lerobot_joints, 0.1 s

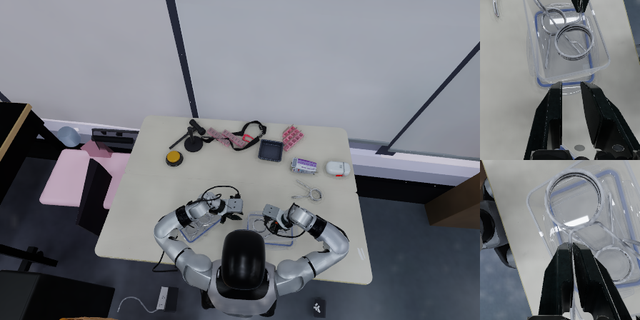R joints -71 -74 46 -29 76 78 34, 201 -101 118, -7 45 -89, 92 -31 -23, 4. L joints -64 61 -41 -24 -45 48 -57, 234 23 145, -8 -71 -70, -99 11 0, 17. Camera -98 10 1175, 49 3 -87, 6 -100 1
{"right_j1.pos": -71.0, "right_j2.pos": -74.0, "right_j3.pos": 45.9, "right_j4.pos": -29.5, "right_j5.pos": 76.1, "right_j6.pos": 77.9, "right_j7.pos": 34.1, "right_grip.pos": 5, "left_j1.pos": -64.4, "left_j2.pos": 61.1, "left_j3.pos": -41.3, "left_j4.pos": -24.0, "left_j5.pos": -44.8, "left_j6.pos": 47.9, "left_j7.pos": -57.2, "left_grip.pos": 21}

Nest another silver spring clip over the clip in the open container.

{"right_j1.pos": -65.0, "right_j2.pos": -72.7, "right_j3.pos": 46.1, "right_j4.pos": -30.8, "right_j5.pos": 75.5, "right_j6.pos": 74.9, "right_j7.pos": 27.3, "right_grip.pos": 0, "left_j1.pos": -64.4, "left_j2.pos": 61.1, "left_j3.pos": -41.3, "left_j4.pos": -24.0, "left_j5.pos": -44.8, "left_j6.pos": 47.9, "left_j7.pos": -57.2, "left_grip.pos": 22}
